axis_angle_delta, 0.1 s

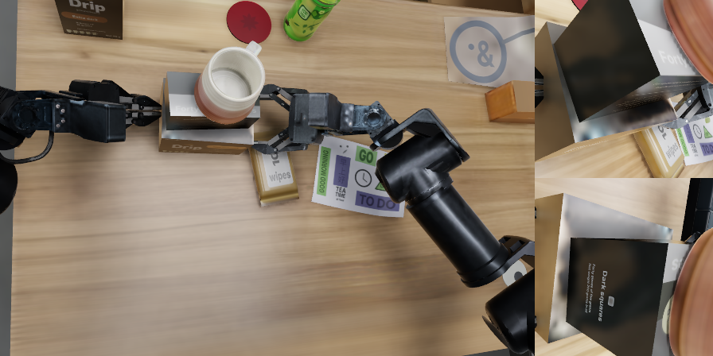R 405 8 58, 17 80 -58, 98 -6 20, 74. L 415 181 67, 20 -82 -53, -90 5 -42, 4. Camera 180 213 762, 16 -30 -94, -7 -95 29

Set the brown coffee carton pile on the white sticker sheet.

right position: -0.1 0.8 0.9; rotation: 0.89 -0.14 0.44 1.0; gripper: 7.2
left position: -0.2 -0.7 0.7; rotation: -0.74 -0.21 -0.64 0.8; gripper: 0.3
